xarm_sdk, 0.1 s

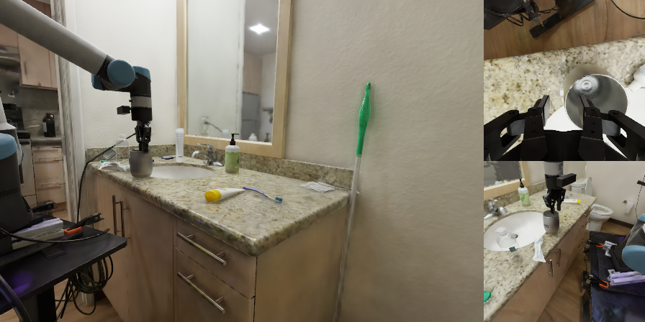R 395 -168 121, -3 -4 -100, 64 76 -5, 36. Camera -440 -732 230, 97 20 -15, 21 -98 3
arm.set_servo_cartesian([394.6, -168.1, 120.6, -176.9, 0.2, 140.0])
arm.set_gripper_position(363)

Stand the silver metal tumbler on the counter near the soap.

arm.set_servo_cartesian([394.9, -168.0, 106.8, -176.9, 0.0, 140.0])
arm.set_gripper_position(362)
